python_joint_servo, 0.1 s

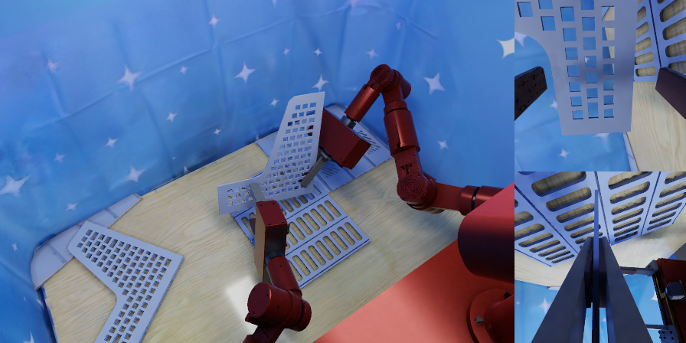R joints 147 -106 -46 -64 -3 125 94, 442 -163 101, -9 69 -72, -95 17 27, 3. L joints 55 99 147 97 23 -71 -129, 435 -9 122, 90 -28 -34, -28 21 -94, 94. Camera 43 229 852, 51 -32 -79, -53 -85 0
right.servo_j([2.565, -1.841, -0.801, -1.119, -0.051, 2.177, 1.634])
right.gripper.move(0.003)
left.servo_j([0.968, 1.722, 2.566, 1.694, 0.407, -1.233, -2.255])
left.gripper.move(0.094)

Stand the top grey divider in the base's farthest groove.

right.servo_j([2.600, -1.791, -0.827, -1.022, -0.028, 2.119, 1.594])
right.gripper.move(0.000)
left.servo_j([0.920, 1.606, 2.488, 1.758, 0.056, -1.183, -2.108])
